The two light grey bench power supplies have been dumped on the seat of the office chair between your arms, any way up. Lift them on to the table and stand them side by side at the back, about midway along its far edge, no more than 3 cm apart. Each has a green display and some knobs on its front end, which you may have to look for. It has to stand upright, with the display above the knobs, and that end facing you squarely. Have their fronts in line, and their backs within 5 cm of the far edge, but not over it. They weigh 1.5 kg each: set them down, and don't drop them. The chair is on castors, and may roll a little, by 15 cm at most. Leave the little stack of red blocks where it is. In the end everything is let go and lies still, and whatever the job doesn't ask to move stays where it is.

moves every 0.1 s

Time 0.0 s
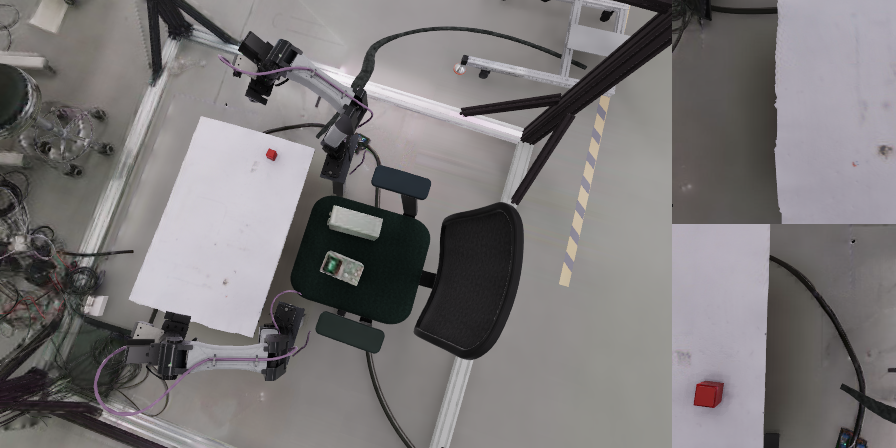C581 R431772405452587510525503597090 L374770208459590513525497597090

L502504513503501498500
L503508527505503495500
L509515551510505490500
L515521568513506485500
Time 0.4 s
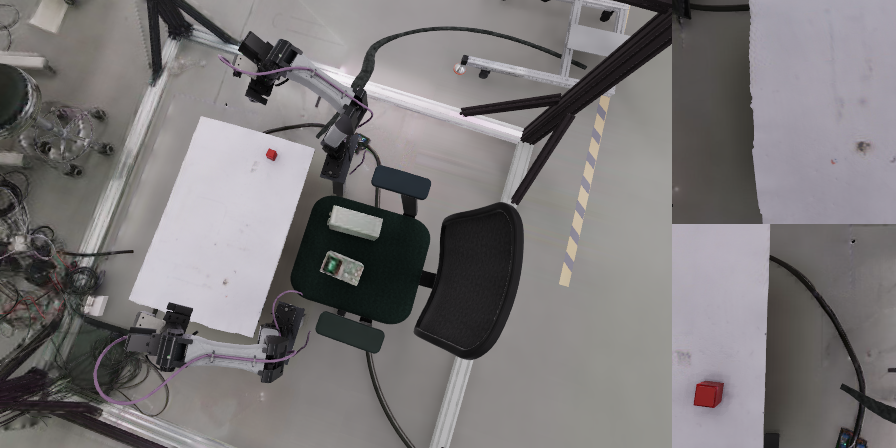C581 R431772405452587510525503597090 L375772218464591519531492595090

L525525576515505481500
L532525577514504479500
L540523572512502477500
L546522570510501476500
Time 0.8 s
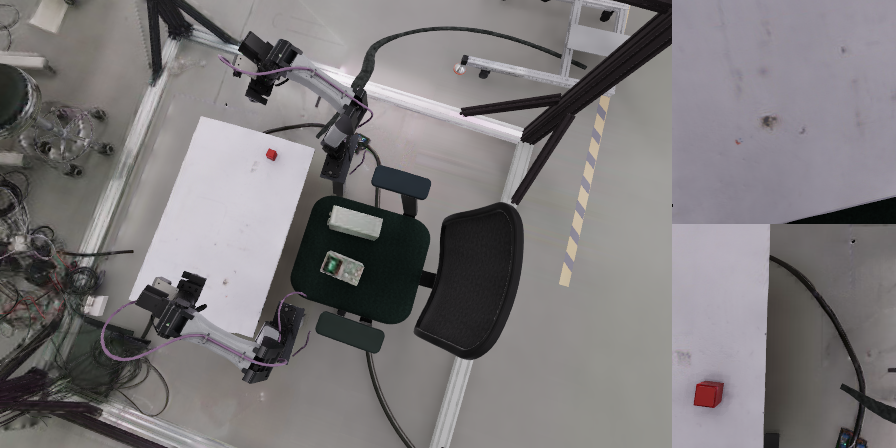C581 R431772405452587510525503597090 L385781242485594531537476590090

L554522564507501475500
L560522559504500474500
L566521552501500474500
L570521546498499474500
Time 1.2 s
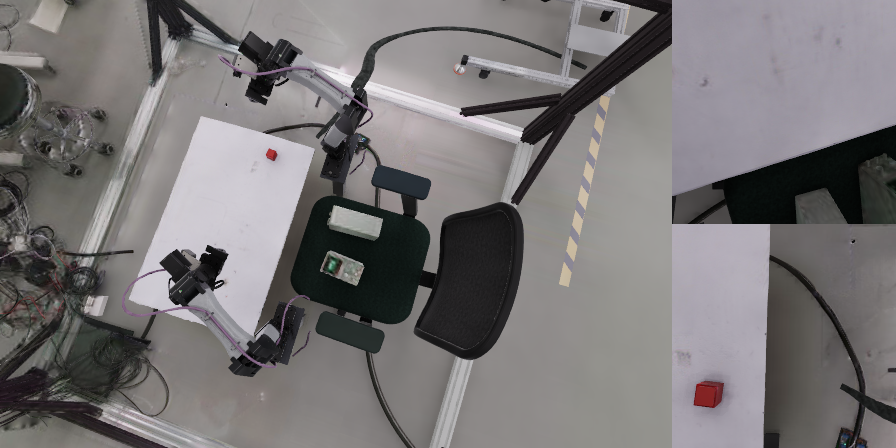C581 R431772405452587510525503597090 L403789262509594533537466586090

L575521538494499475500
L578520532491499475500
L582520522488499476500
L583520515485499477500
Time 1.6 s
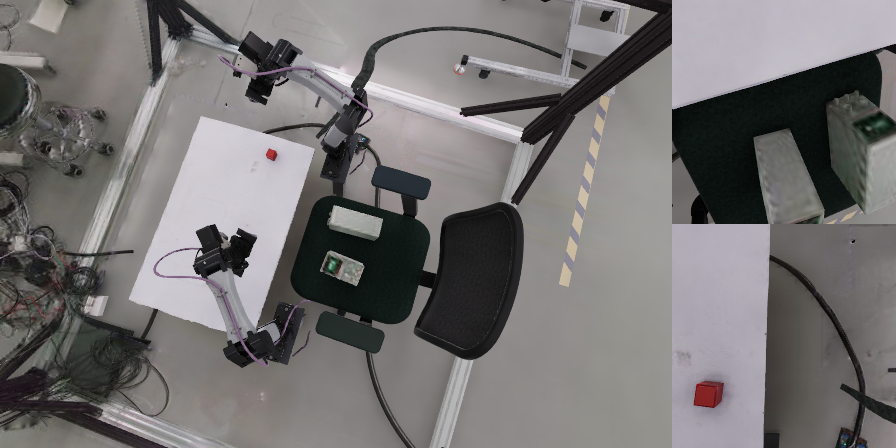C581 R431772405452587510525503597090 L428796273530592524535466587090

L585519505482498479500
L585518499480498481500
L585518488477498484500
L584518482475498486500
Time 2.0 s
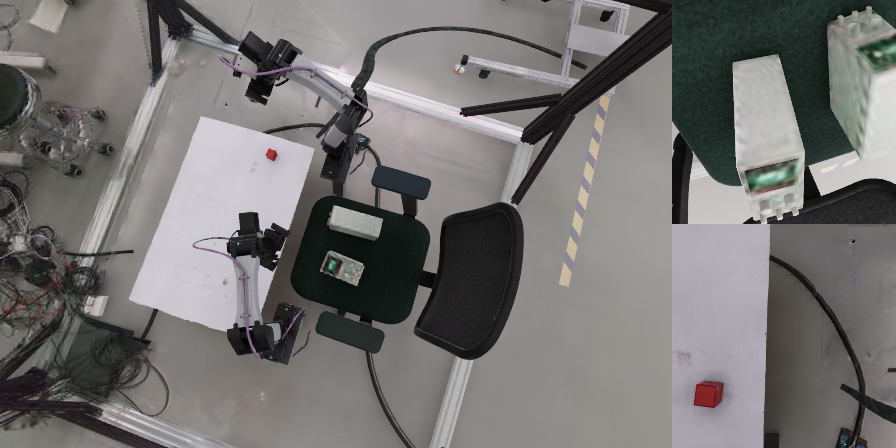C581 R431772405452587510525503597090 L455802275545589507536475590090

L569519479478497489500
L554520480481496492500
L534519485487495494500
L522517491491495496500
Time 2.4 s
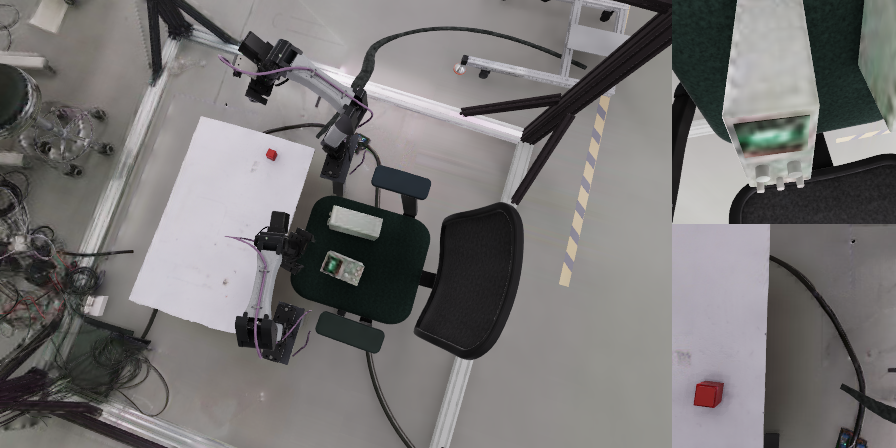C581 R431772405452587510525503597090 L472808270550586494535486592090

L514513494493496497500
L510510495495497498500
L508506494495498498500
L505504493495498498500
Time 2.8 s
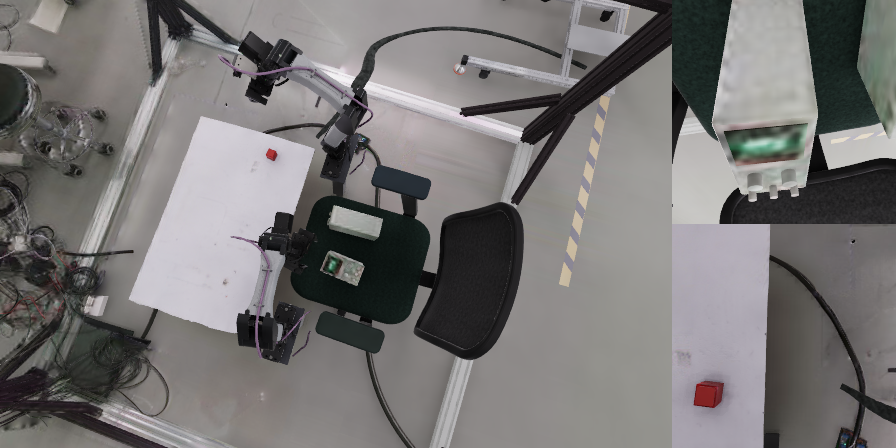C581 R431772405452587510525503597090 L474811270550586495533486593090

L504502493495498498500
L504502492495499498500
L504501491494499498500
L504501491494500498500
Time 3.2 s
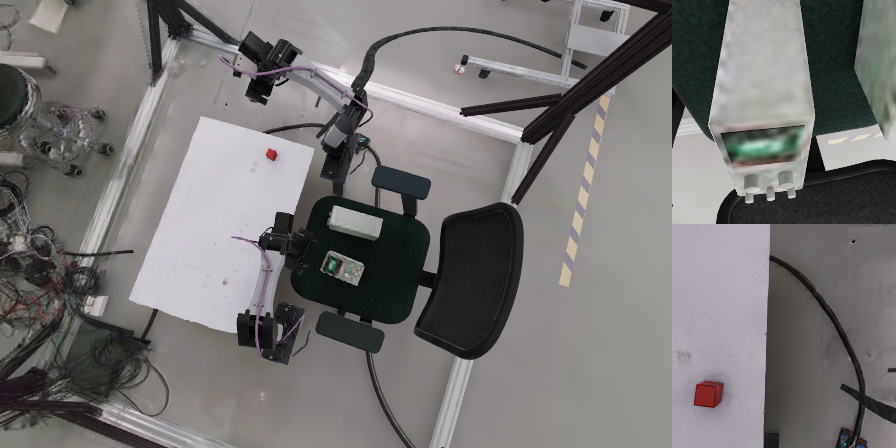C581 R431772405452587510525503597090 L474811271551586495532486594090

L504501491494500498500
L504501491495500498500
L504501491495500498500
L504501491495500498500
L504501491494500498500
L504501491494500498500
L503501491495500498500
L502501491495499498500
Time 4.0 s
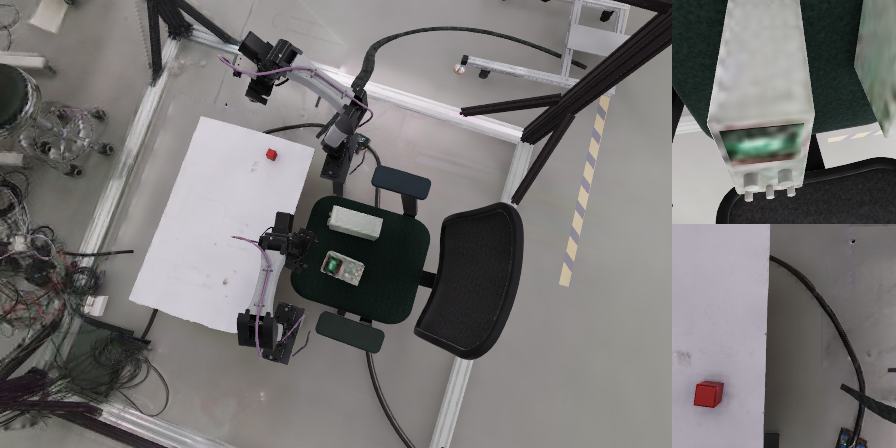C581 R431772405452587510525503597090 L474811270551586495532486594090

L502501491495499499500
L502500492495499499500
L502500493496500499500
L502500493496500499500
L502500493496500499500
L502500493496500499500
L502500493496500499500
L502500493496500499500
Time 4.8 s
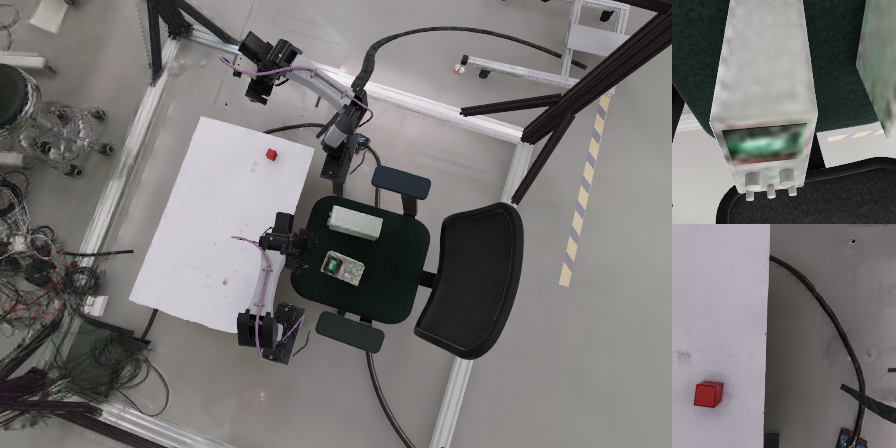C581 R431772405452587510525503597090 L474811270552585494532487594090

L501500493496500499500
L501500494496500499500
L500500495
L500500497
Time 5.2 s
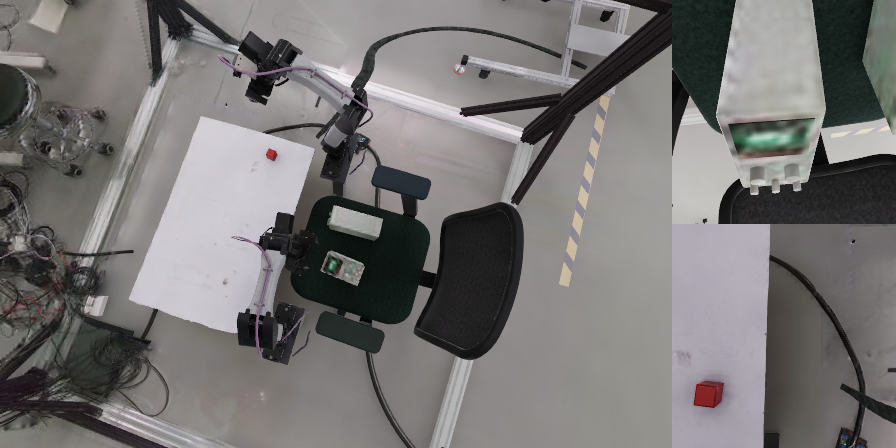C581 R431772405452587510525503597090 L475811269552585492532489594090

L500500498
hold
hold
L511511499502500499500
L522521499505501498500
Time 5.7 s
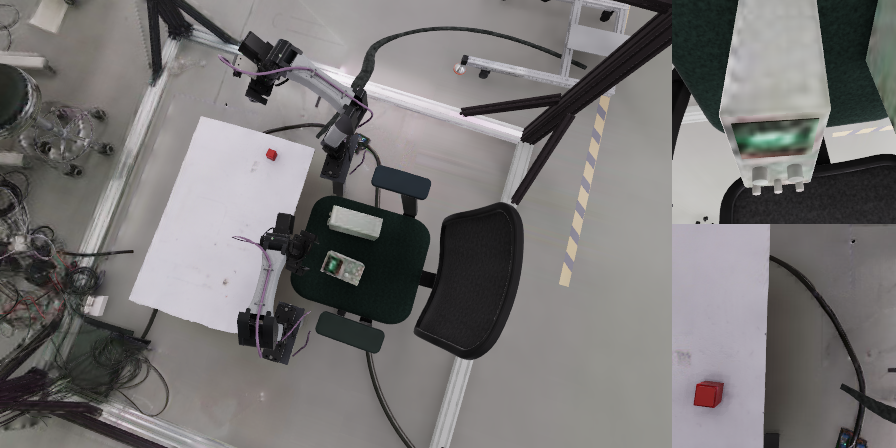C581 R431772405452587510525503597090 L476813267552585491533490594090

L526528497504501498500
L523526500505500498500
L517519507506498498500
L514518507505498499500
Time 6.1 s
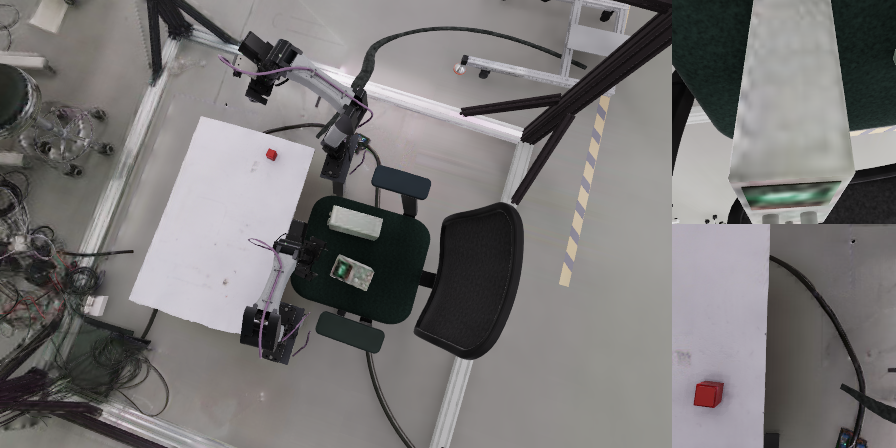C581 R431772405452587510525503597090 L483823264552584489535491593090

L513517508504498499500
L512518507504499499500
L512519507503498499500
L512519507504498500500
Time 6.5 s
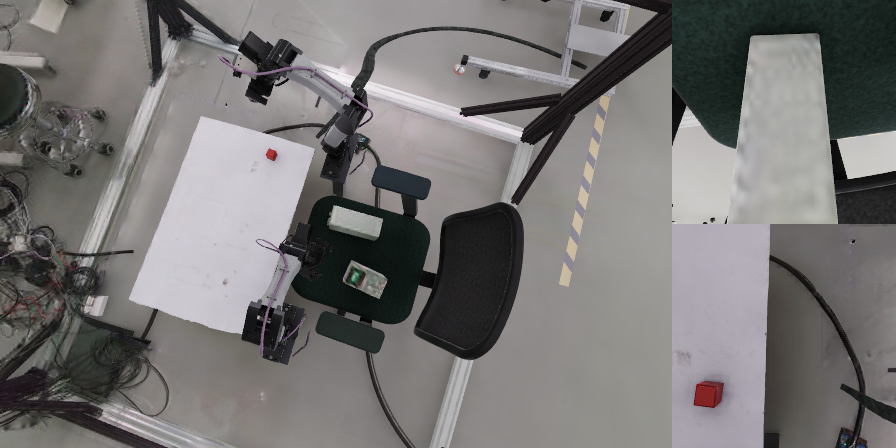C581 R431772405452587510525503597090 L486828263553584489534491593090

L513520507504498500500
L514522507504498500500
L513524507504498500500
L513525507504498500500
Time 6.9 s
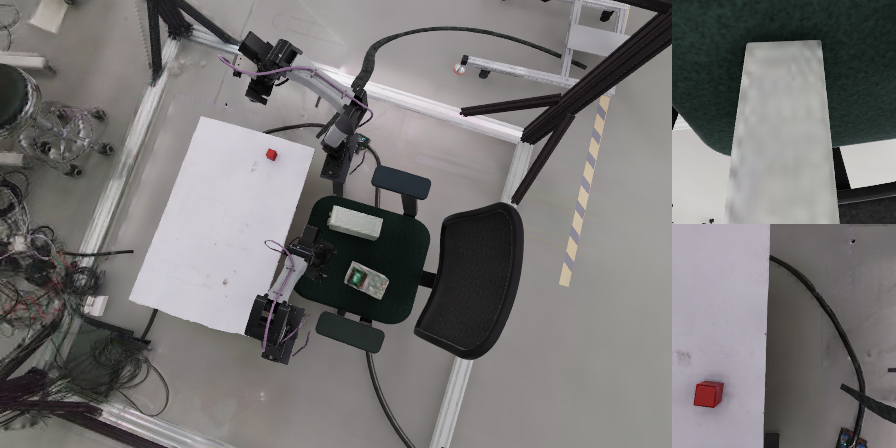C581 R431772405452587510525503597090 L491835262553584489534491594090

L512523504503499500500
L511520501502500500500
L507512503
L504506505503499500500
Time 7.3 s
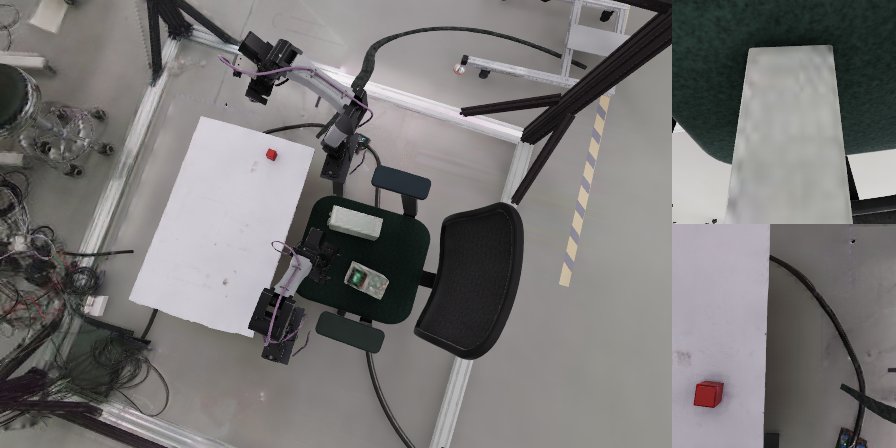C581 R431772405452587510525503597090 L494841261553584487535492593090

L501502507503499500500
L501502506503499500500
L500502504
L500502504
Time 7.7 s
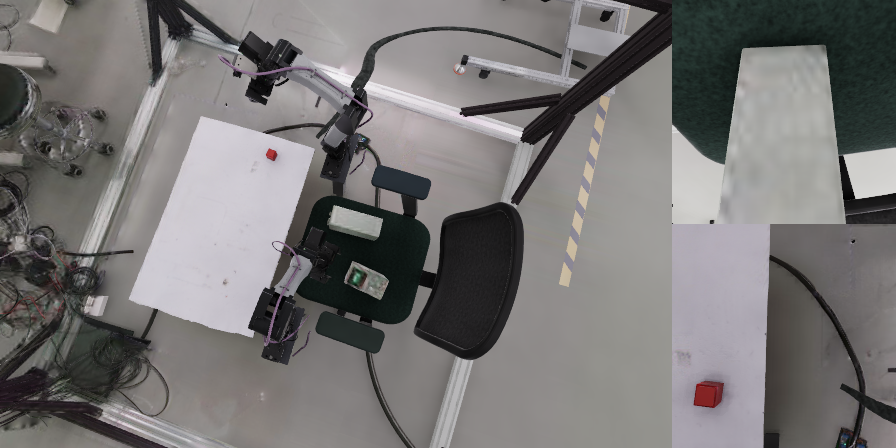C581 R431772405452587510525503597090 L494841261553584488535491593090

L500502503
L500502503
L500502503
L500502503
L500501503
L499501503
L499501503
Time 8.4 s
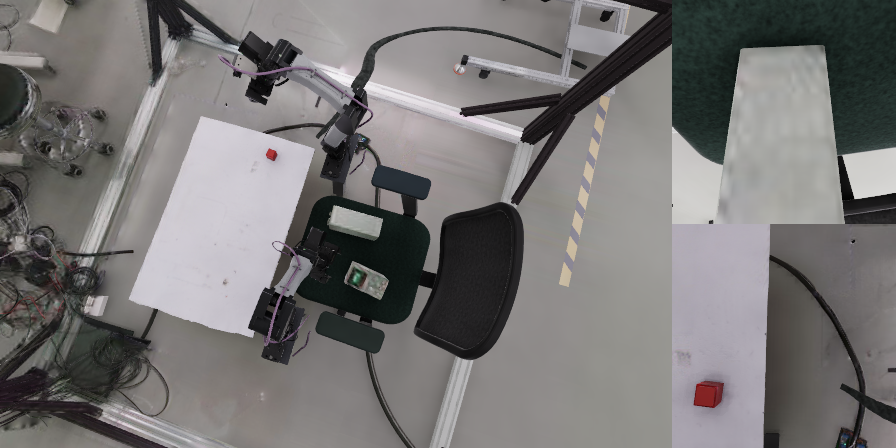C581 R431772405452587510525503597090 L494841262553584489534490593090

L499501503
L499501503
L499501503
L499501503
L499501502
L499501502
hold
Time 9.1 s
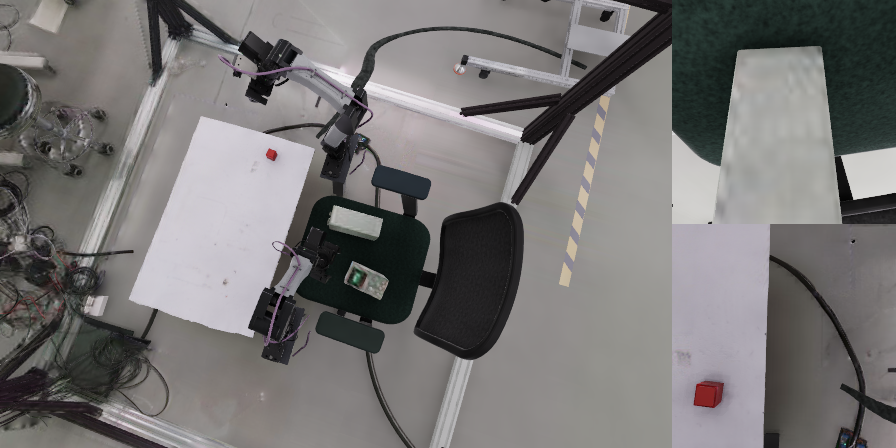C581 R431772405452587510525503597090 L494841262553584490534490593090

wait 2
L508499497501500502500
L517498493502501502500
L523497491
L522496492
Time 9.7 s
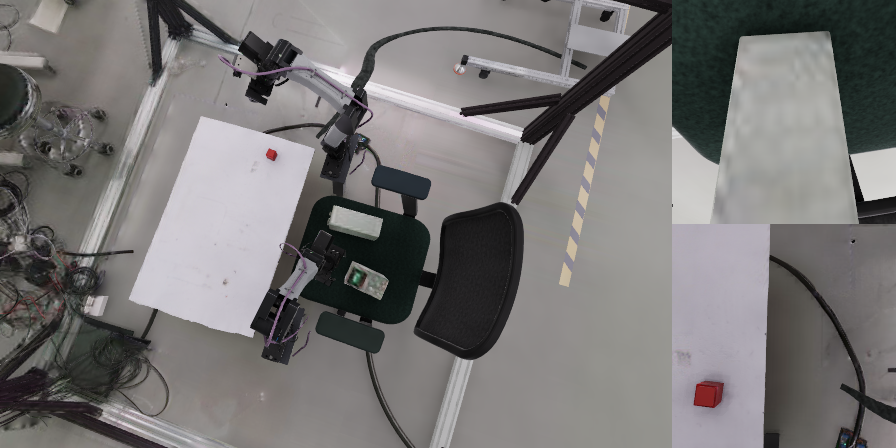C581 R431772405452587510525503597090 L499842259551585488537490592090

L519495495502498499500
L519494496502497499500
L521494496502497499500
L524493496503498499500
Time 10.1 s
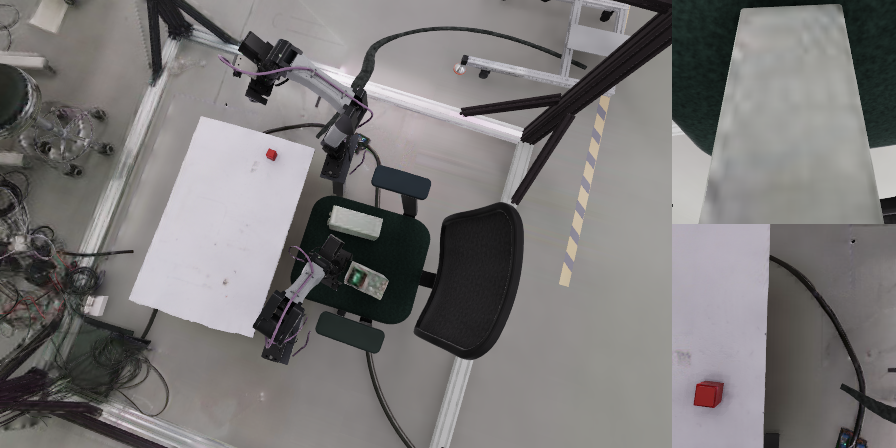C581 R431772405452587510525503597090 L505842256550585488537491593090

L527493496503498499500
L529492497503498498500
L526494495502499498500
L522496494501500499500
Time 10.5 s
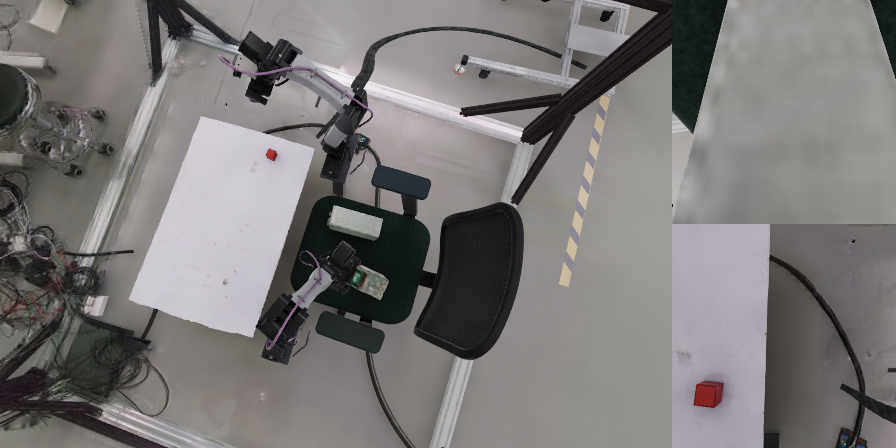C581 R431772405452587510525503597090 L512842251550586488538491592090

L515496498
L510497502
L506497504
L505497505
